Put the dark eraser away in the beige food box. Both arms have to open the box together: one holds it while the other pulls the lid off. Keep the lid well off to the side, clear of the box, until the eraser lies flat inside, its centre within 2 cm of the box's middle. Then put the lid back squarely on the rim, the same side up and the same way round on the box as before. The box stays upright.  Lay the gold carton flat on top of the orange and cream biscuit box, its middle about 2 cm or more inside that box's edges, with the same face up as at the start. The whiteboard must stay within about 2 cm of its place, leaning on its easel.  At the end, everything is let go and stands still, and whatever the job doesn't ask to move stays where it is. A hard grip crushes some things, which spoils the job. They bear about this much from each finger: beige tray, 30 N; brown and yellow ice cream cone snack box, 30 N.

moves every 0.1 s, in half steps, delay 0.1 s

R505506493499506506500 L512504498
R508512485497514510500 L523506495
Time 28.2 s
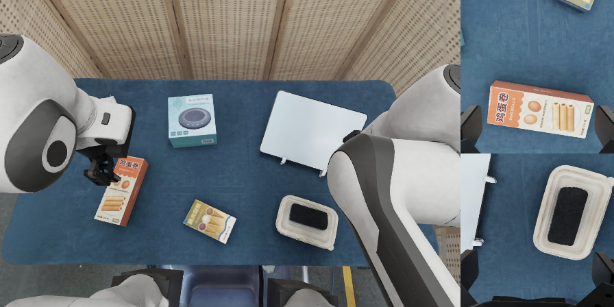C568 R564634291500600499492499400085e554551172 L438634300501600500496500400085e430551181

R518526468495530524500 L558516488500504500500
R524538453492546533500 L587526479
R530550437491556541500 L617536471500506500500
R531552432490560545500 L628542464500506500500
R528552429490562547500 L630546463500506500500
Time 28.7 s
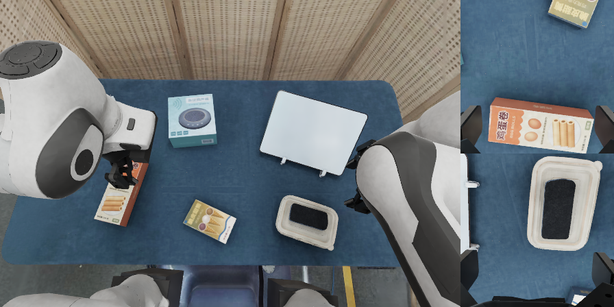C568 R570640285483598497470492405085e553551172 L453637298501600500492500400085e429551181

R524550428490562547500 L628546463500506500500
R519548432490562547500 L626546464
R519548434490562547500 L626546466498506500500
R517546436490562547500 L627548468496506499500
R518546438490562547500 L629550471496506499500
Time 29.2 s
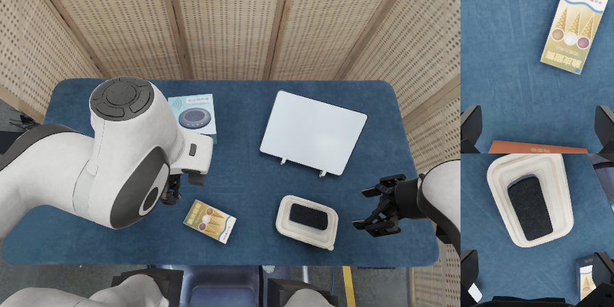C568 R577648274459591502444477420085e552552170 L474642291500600502487502401085e428551182

R518546440490562547500 L631552473494504499495
R520546442487562549500 L634552475494504501495
R522548444487562549500 L636548476494506501495
R525550447485562550500 L640548476492506499500
R527552447485562550500 L643548475492506499500
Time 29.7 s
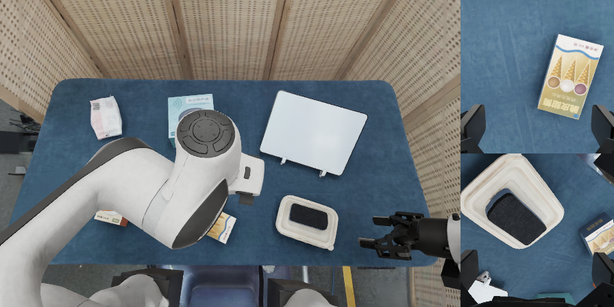C568 R582656263440578518428457446085e550552170 L496649286499600503482503402080e431548190

R529554447485560552500 L643548475492506499500
R525556449485560552500 L643548473492504499500
R523560451485560552500 L643548473492506499500
R514564455485560552492 L641548474492506501500
R510566457485558550492 L638550476494506503500
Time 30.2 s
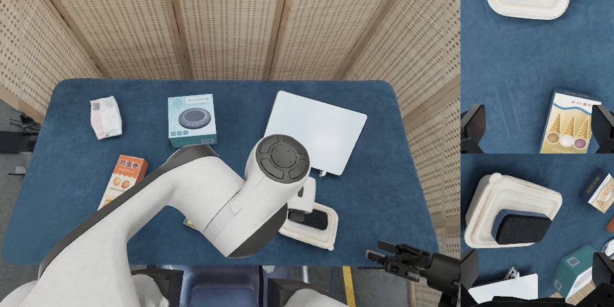C568 R588664253431561540429434477085e554548179 L521655280501600503478503403080e439544204

R499572462485558550477 L638550480494506503500
R493578465487556549484e614478642 L640552480494508501500
R482584467487556549469e633488669 L642552480492508501500
R472592468487556549483 L642552478492508501500
R466596467487554549469 L638550478492506501495
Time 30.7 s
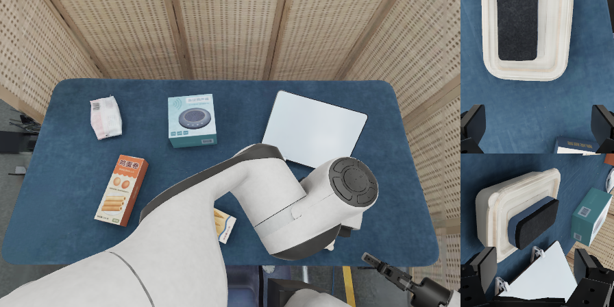C568 R589674249436543563448415506052e569545195 L544661274499600503473503404080e449544222

R462600467485554549483 L634550477492506501495
R463598477486546545480e684596712 L618546479494504501495
R463594489487540539494e668612682 L599542483494504501500
R470576498490526529500 L570532491496502503500
R479560503493516519500 L546524500497502506500
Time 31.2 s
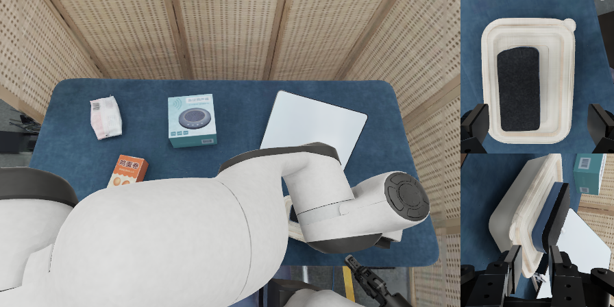C568 R583688247450533580477406524022e593552224 L565667269501600501469501405075e460550241

R493538505498510512500 L526518505
R503520506501506506500 L511512508
R507510505502506502500 L505510507
R510506503 L501510506
R505506505 L501510506
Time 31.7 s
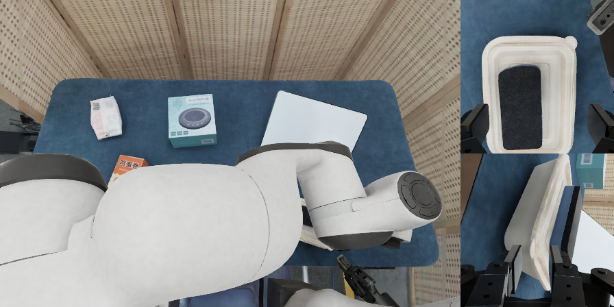C568 R580694247450531581484405527022e602560234 L569669269501600500469500405075e463553245

R505506505 L499512506
R502506502 L501510504
R500506500 L504510501
R498506498 L504506501
R498506498 L502502500
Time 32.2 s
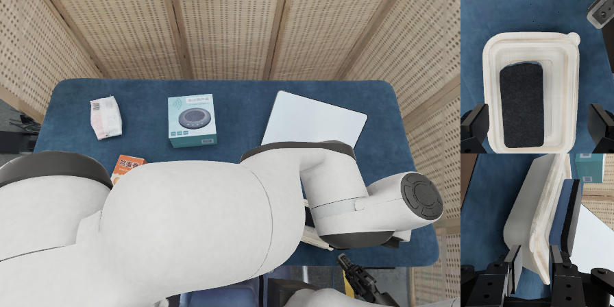C568 R581694247453531583485405527022e603561234 L569670270499600500469500405075e464554246

R498504498
hold
L498496500
hold
hold
